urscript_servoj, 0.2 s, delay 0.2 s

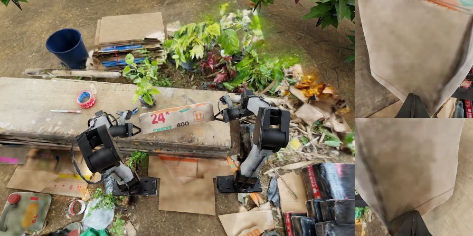R joints -9 107 64 -47 -53 -37, 333 -167 79, 12 78 -61, 52 -57 -64, 0. L joints 26 95 49 -51 52 37, 268 238 79, 28 -74 -61, -24 -67 70, 0. Camera -125 41 951, 47 0 -88, -2 -100 -1
servoj([-0.1552, 1.8728, 1.1168, -0.8260, -0.9169, -0.6518]) # right
rq_move(255) # right
servoj([0.4598, 1.6587, 0.8549, -0.8939, 0.9055, 0.6408]) # left
rq_move(255) # left

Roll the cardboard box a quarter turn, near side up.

servoj([-0.1726, 1.9002, 1.1089, -0.8512, -0.9622, -0.3824]) # right
servoj([0.5007, 1.7205, 0.8723, -0.9324, 0.9565, 0.3763]) # left
